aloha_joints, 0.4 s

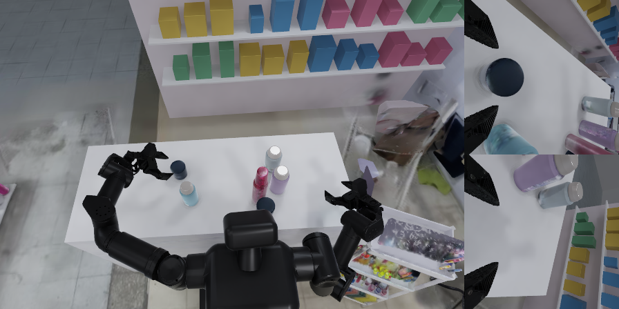R joints 6 -11 -45 -130 26 50 88, 382 -440 113, 75 33 -57, 40 -92 0, 95. L joints 86 117 67 -68 58 -2 -59, 549 324 96, 23 -68 -70, -95 -31 0, 95. Camera -125 40 1302, 52 -1 -86, -6 -100 -2
[1.505, 2.041, 1.176, -1.186, 1.008, -0.027, -1.036, 1.00, 0.110, -0.188, -0.793, -2.266, 0.445, 0.878, 1.536, 1.00]

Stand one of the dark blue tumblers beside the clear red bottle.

[1.518, 2.050, 1.174, -1.168, 1.010, -0.042, -1.040, 1.00, 0.110, -0.188, -0.793, -2.266, 0.445, 0.878, 1.536, 1.00]
